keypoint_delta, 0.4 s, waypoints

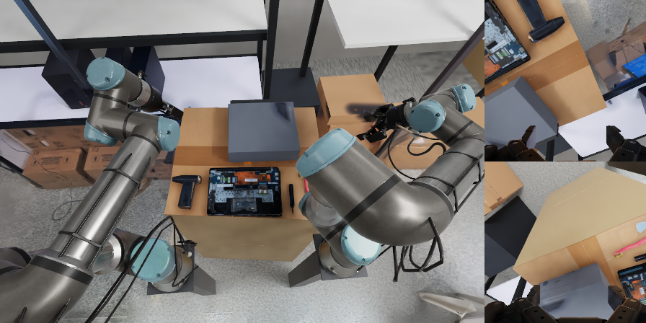R 419 793 571, -51 81 28, -47 1 -88, 87. L -257 699 583, 21 90 39, -87 0 49, 88. Camera 1021, -2 88 48, 100 2 0

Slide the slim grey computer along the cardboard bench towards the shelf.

R533603487414421518482485496 L539551557544502505505501454
